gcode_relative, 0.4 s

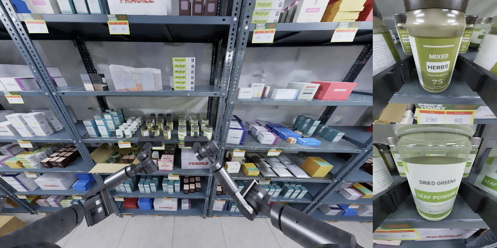R 773 -68 41, 98 0 -18, 0 -100 0, 75. L 773 249 39, 98 3 -17, 3 -100 0, 64. Base. Camera 52 0 496, 89 0 -45, 0 -100 0

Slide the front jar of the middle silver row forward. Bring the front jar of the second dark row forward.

T1 G91 G1 X-3.6 Y-1.3 Z0.6 A0.1 B0.0 C-0.1 S80.2
T2 G91 G1 X-4.0 Y0.5 Z0.8 A0.0 B0.0 C0.0 S69.9
